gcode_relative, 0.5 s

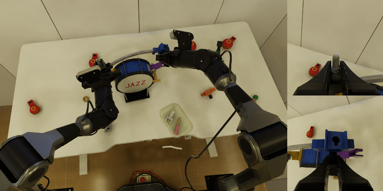R 447 -117 221, 56 46 -69, 18 -88 -45, 12. L 436 115 227, 98 12 -16, 16 -95 28, 14. Camera -7 -15 868, 43 -3 -90, -7 -100 -1

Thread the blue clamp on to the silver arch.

T1 G91 G1 X-1.8 Y8.3 Z3.2 A-2.7 B-0.6 C-0.3 S0.0
T2 G91 G1 X-0.1 Y0.3 Z0.1 A-0.1 B0.0 C0.1 S0.0
